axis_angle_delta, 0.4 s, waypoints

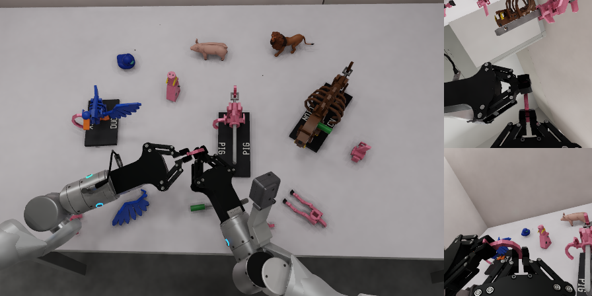R 459 35 158, 89 43 12, 44 -80 -40, 5. L 438 56 192, 32 -94 12, 89 34 30, 5. Camera 156 -5 848, 41 0 -91, -3 -100 -1

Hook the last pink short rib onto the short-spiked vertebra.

right position: -0.1 0.1 0.0; rotation: -0.47 -0.25 -0.85 0.4; gripper: 0.0
left position: 0.0 0.0 0.0; rotation: 0.02 -0.04 1.00 0.1; gripper: 2.0
